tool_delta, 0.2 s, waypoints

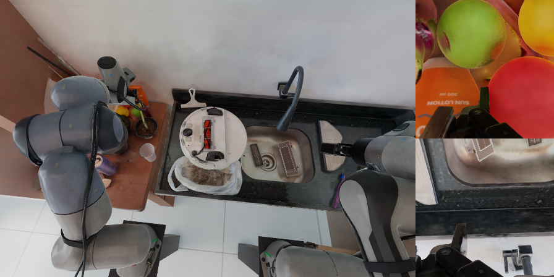R 408 560 238, 4 88 47, -99 -1 11, 88. L -456 871 669, -18 96 21, -98 -16 -12, 68. Camera 949, 0 90 44, 100 0 0

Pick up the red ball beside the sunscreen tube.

L506496446500501500487
